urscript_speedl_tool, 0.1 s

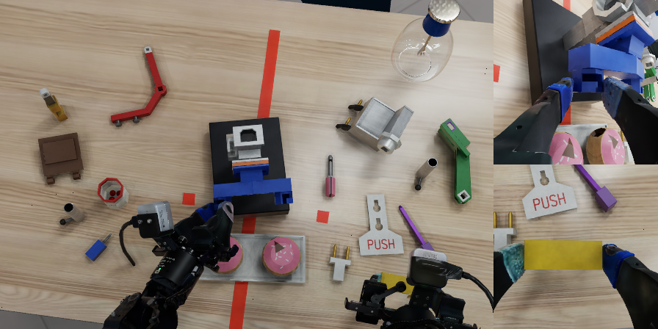R 221 828 103, 12 80 59, 98 0 -20, 62. L -39 814 212, 45 32 83, 72 -69 -12, 26. Camera 895, 0 95 32, 100 0 0

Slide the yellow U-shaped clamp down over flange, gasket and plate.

speedl(in_tool([-0.007, -0.002, 0.001, 0.00, 0.00, 0.00]), a=5) # right
rq_move(121) # right
speedl(in_tool([0.000, 0.000, 0.000, 0.00, 0.00, 0.00]), a=5) # left
rq_move(220) # left
